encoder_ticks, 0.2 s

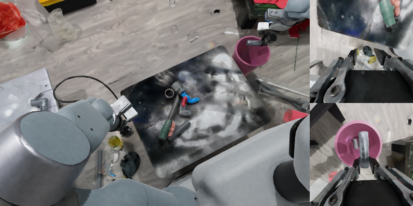R joints 62 36 -142 78 59 -18 -38, 452 -544 297, 9 -5 -99, 83 -55 10, 25. L joints 97 65 -23 -120 -83 5 26, 326 254 374, -2 -19 -98, -96 -26 7, 49. Camera 132 226 1215, 28 -13 -95, -44 -90 0
2755,2453,428,2936,2719,1838,1616,25,3149,2782,1783,678,1099,2100,2343,49

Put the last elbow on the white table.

2733,2455,437,2926,2723,1843,1624,15,3170,2791,1710,660,1118,2128,2326,50
